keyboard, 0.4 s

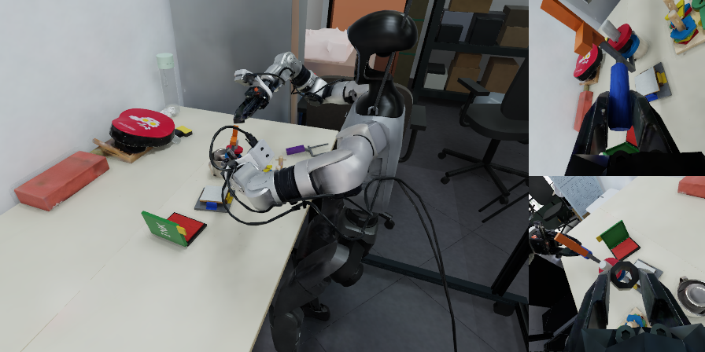R -66 386 840, -59 46 -66, -56 35 75, 28. L -84 434 670, -31 38 87, 57 81 -15, 20. Camera 627, 0 57 82, 100 0 0

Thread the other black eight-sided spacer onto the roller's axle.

R> a6 r6 s28 i2 q8 l1 x21 L> x12
